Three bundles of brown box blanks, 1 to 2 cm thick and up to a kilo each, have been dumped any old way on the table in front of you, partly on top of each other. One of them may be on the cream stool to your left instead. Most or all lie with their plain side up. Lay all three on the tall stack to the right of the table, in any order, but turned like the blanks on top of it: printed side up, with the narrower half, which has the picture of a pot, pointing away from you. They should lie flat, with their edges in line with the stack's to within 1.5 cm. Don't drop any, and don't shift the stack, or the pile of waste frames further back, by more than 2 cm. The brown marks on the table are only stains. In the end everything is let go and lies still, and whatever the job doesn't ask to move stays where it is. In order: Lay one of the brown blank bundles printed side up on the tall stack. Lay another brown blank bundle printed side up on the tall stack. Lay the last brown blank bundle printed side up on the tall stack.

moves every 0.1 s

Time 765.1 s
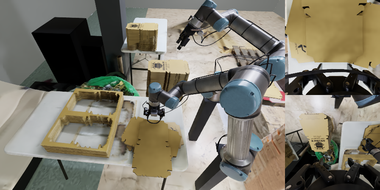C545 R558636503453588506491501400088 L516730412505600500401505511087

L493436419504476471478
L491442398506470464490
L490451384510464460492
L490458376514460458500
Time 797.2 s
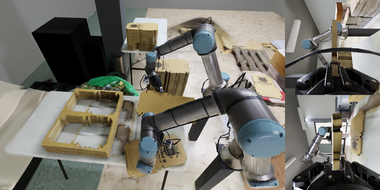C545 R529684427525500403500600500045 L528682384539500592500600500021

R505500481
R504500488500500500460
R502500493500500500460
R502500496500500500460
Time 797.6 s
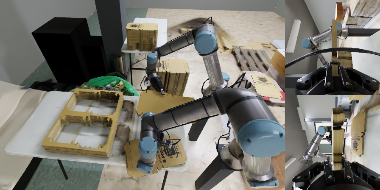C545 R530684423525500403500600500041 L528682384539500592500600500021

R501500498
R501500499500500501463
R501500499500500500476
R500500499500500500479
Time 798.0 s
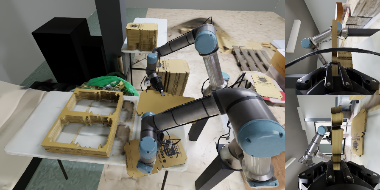C545 R530684423525500403500600500021 L528682385539500592500600500021

R500500499500500500479
R500500499500500500479
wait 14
L500499500500500500534
L500499500500500500534
L500499500500500500534
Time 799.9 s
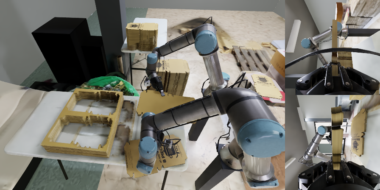C545 R530684423525500403500600500021 L528682385539500592500600500025

L500499500500500500534
L500500500500500500526
L499500500500500500511
hold
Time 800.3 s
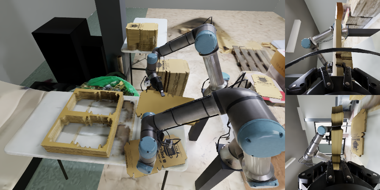C545 R530684423525500403500600500021 L528682385539500592500600500055

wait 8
R499499505 L499500496
R498499509 L497500492
R495493517503500501490 L492500478
R492488525506500502490 L486500466
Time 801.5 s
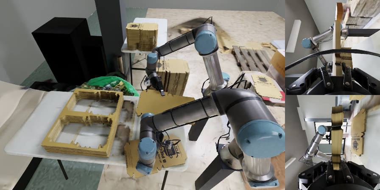C545 R530683424525500403500600501021 L527682383539500592500600500055

R490476528517500505490 L479500448500500501511
R488466528527500508490 L472501433499500501511
R490453520542500511490 L466503419498501502511
R490443512553501514490 L462505409497501502511
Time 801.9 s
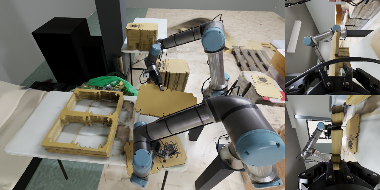C545 R528676430526521406495598521021 L520682368539501592499600500065

R493437504562501517490 L460509403496501503500
R494433498567501519490 L458513399496501503500
R496435497568498522490 L458521398495501504500
R497437497568495524490 L458528398494501504500
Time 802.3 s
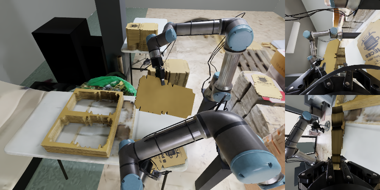C545 R528662430522570432481572567021 L510685345540505591496600496066

R498444503561484527490 L460539402492501504500
R499450509555474528490 L462549406490501504500
R500459518543460528490 L467563416489501504500
R502467526534449525490 L470575425487500505500
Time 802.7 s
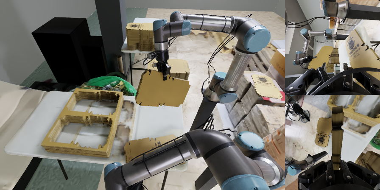C545 R529652431513596476454528584021 L501697323541513590493599489066

R504475534524439521490 L477581440487500504500
R506481541517433518490 L482584453487499504500
R508486547510429514490 L487572467489499503500
R510490551506427511490 L492560478491499502500
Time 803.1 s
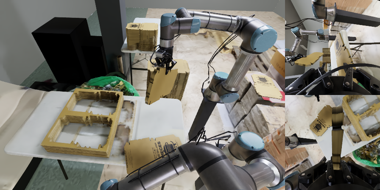C545 R531647441504600496414506550021 L496716310540523589490597479066

R512493557503426509490 L495541487494500502500
R513495562502425508490 L498525492497500501500
R516497569500425509490 L499514496
R518499576499424510490 L500507498
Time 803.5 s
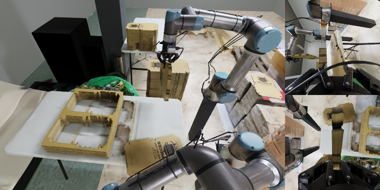C545 R535646455499600499400499493021 L495723308540527588489596476066

R521501587496425513490 L500503499
R525503597493425516490
R529507609488430520490
R532510620483434524490
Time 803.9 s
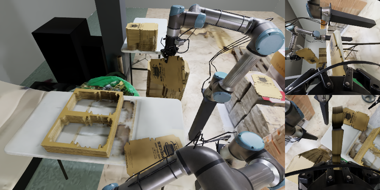C545 R539646472493599492416490447021 L495724308540527588489596475066

R536514630476443528490
R540518639470451531490
R543523646464462535490
R546527652458471538490
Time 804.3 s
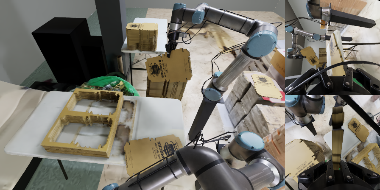C545 R545650494488596473440472425021 L495724308540527588489596475066

R548532656452480541490
R550537659447488543490
R551542659443494544490
R551545658440500544490
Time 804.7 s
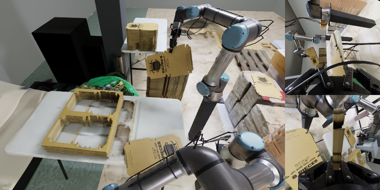C545 R553657521476577441460437434021 L495724308540527588489596475066

R550551653439503544490
R548555645439506541490
R542560629446506536490
R535563612454506529490
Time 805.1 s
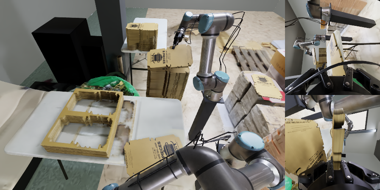C545 R564670555457529414485404475021 L495724308540527588489596475066

R526561589467504521490
R519559570477503514490
R513548549486502508490
R508539532492501504490
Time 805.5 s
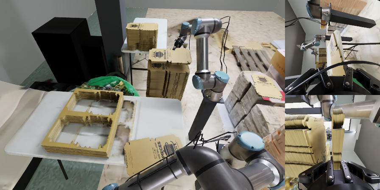C545 R569684573453503412499400497021 L495724308540527588489596475066

R504526519496500502490
R502516511
R501509506
R501504503
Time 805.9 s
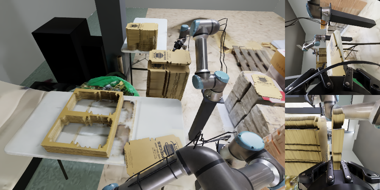C545 R570688577453501412500400499021 L495724308540527588489596475066

R501502502
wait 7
R500504499
R500508499
R500515499
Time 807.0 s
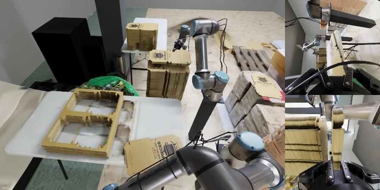C545 R570689577453500412500400500021 L495724308540527588489596475066

R500522500
R500525500
R500526500
R500521500500500500530
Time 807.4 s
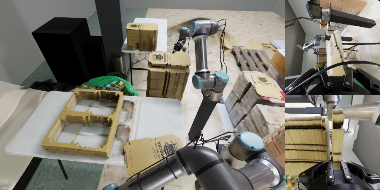C545 R570695577453500412500400500021 L495724308540527588489596475066

R500517500500500500530
R500511500500500500530
R500507500500500500530
R500504504500500500529
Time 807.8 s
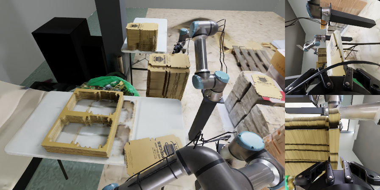C545 R570697577453500412500400500043 L495724308540527588489596475066

R500503509500500500514
R501502522
R501501534
R500502541502501493537
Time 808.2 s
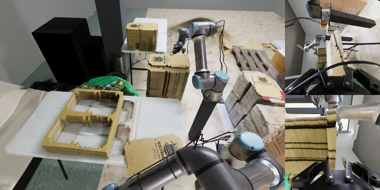C545 R570698581453500412500400500051 L495724308540527588489596475066

R498503545503502487537
R494505538505503473537
R490507531508504461537
R487510521510505450529
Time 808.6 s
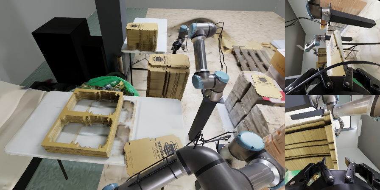C545 R569700591452512413481402497079 L495724308540527588489596475066

R483509513512506442515
R482509506514507437500
R481509501514507434500
R481509495515508433500
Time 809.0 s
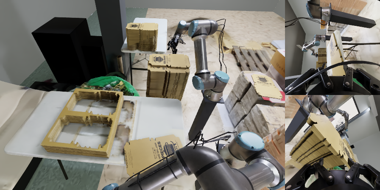C545 R566702592463542417435425490087 L495724308540527588489596475066

R481509491515508432500
R482508488515507436500
R483507487514507439500
R486505488512505450500
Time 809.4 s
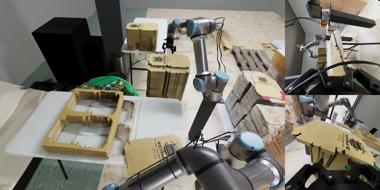C545 R562704589489564424405471488087 L495724308540527588489596475066

R488503491510504460500
R491501494508503474500
R494501497505502484500
R496501499503501492500
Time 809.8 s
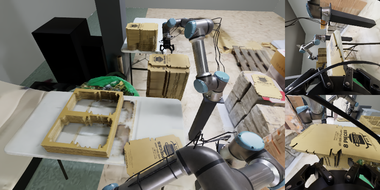C545 R560704587505570429401497490087 L495724308540527588489596475066

R498501500502500496500
hold
hold
hold
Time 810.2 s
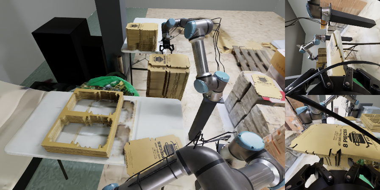C545 R559705587507570429401500490087 L495724308540527588489596475066

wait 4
R502499498500501500500 L501505501502500499500
R504499496 L501510503505500498500
R505499491500502500500 L503521507511500495500
R506499487 L505531511517500492500
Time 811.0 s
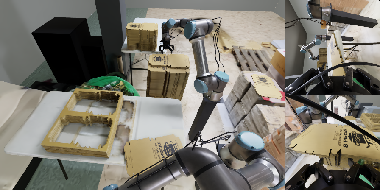C545 R560705587507571430400500490087 L495726309540523589490597479066

R504499480 L508538519520500491500
R501499475 L511541525521500490500
R498499471500500500500 L514536532517500492500
R496498468 L516530536512500494500
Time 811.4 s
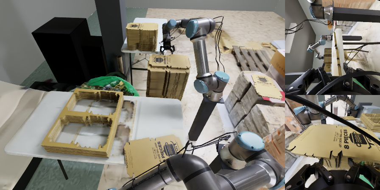C545 R560705582506571430400500491088 L497734314541506591497600495066

R494498467499498500500 L517522538508500496480
R494498467 L518516539504500498480
R494499468500497500500 L516511534502500499480
R494499470 L513505528
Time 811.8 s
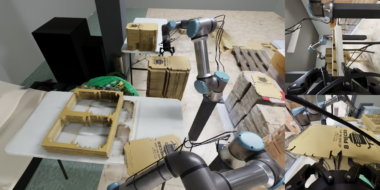C545 R559705574507571430401500490088 L502739323541500591500600500049

R495498477 L509502520500500500460
R496497483 L506500513500500500460
R498489496 L503500508500500500460
R499481506 L502499504500500500460
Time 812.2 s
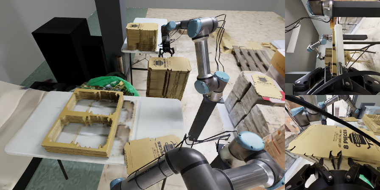C545 R558704570508571430401500488088 L503739327541500591500600500024

R500463511499499501500 L501499502500500500468
R499446513498498502500 L500499501500500500483
R496434495494494508474 L500495501500500500486
R493425475490491513474 L500491500500500500486
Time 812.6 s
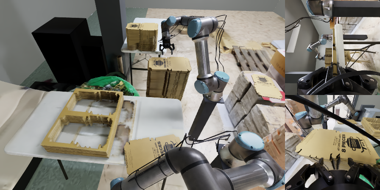C545 R557693572508570429401497486088 L503739327541500591500600500014

R487427445485486521474 L501479502500500500486
R483430420480482528490 L502468503
R479439400477479534481 L505453510500499500490
R478447387475478538500 L508441516
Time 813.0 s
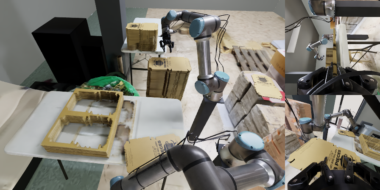C545 R553677556505560420407474475062 L504732328541500591500600500014

R478457378474480540500 L513429528500497500490
R479464374474481542500 L518422538500496500490
R480473371474484542500 L524419548500496500490
R482480369474486542500 L528418555500495500490
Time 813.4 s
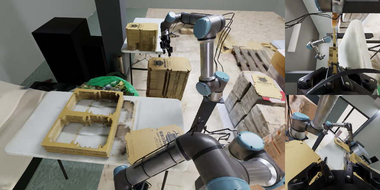C545 R547668526502542409427439470061 L508715336538500592500600500014

R484489368476489542500 L532422563500495500490
R485496367477492541500 L535426568500495500490
R488506368479495540500 L538433573500495500490
R489513368480497539500 L540439577500495500490
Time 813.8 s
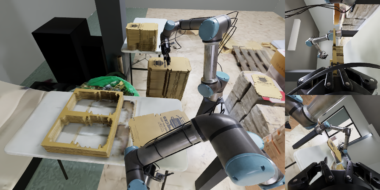C545 R543667494498523403455413480061 L515696352535500594500600500014

R492523370482499537500 L539448576500495500490
R493529371484501536500 L538455574500495500490
R495535378486503532500 L532466562500496500490
R496539384489504528500 L526475550500497500490
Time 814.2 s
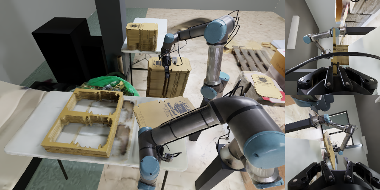C545 R540674463493508401483402494061 L524685370531500595500600500014

R497538399492504522500 L517484533
R497536412494503516500 L511491520
R498529433497502510500 L506495511
R498523450498501505500 L503497505
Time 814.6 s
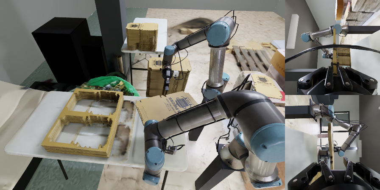C545 R539682442490501401499400499061 L527682376530500596500600500014

R499515468 L501498502
R500509481
R500505490
R501502495
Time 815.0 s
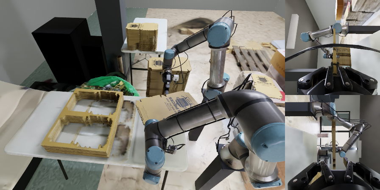C545 R539685436490500401500400500061 L528682376530500596499600500014

R501501497
hold
hold
hold
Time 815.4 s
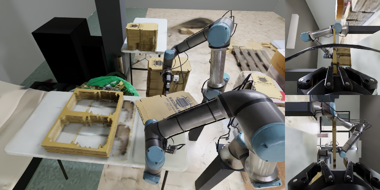C545 R539685435490500401500400500061 L528682376530500596500600500014

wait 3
R499500496
R499500492
R497500481
R497500472
R496499464500500501477
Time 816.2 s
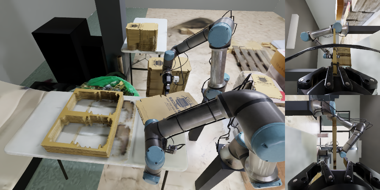C545 R539685431490500401500400500061 L528682376530500596500600500014

R496499458500500500477
R496499460500500500477
R496500464
R497500473500500500484
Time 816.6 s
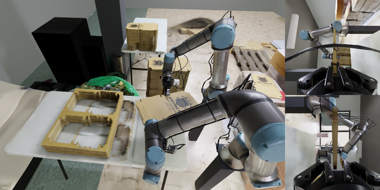C545 R538685422490500401500400500039 L528682376530500596499600500014

R498500480
R499500488500500500462
R500500493500500500462
R500500496500500500462
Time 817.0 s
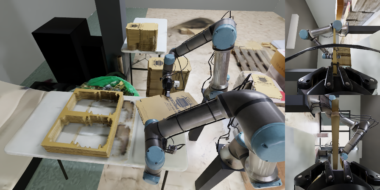C545 R537685418490500401500400500034 L528682376530500596500600500014

hold
R500500499500500500470
R500500500500500500484
R500500500500500500486
